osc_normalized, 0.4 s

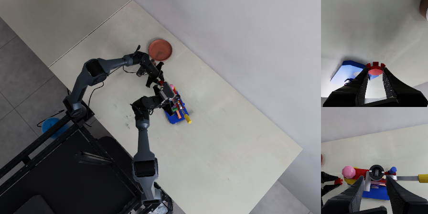R 388 -35 227, 70 -16 -70, -23 -97 -1, 42. L 452 120 53, 16 -48 -86, 96 29 1, 28. Camera 105 -255 1337, 18 20 -96, 73 -68 0

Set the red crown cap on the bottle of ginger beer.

[0.000, 0.000, 0.000, 0.000, 0.000, 0.000, 0.19, -0.003, -0.004, 0.003, 0.000, 0.000, 0.000, 0.48]
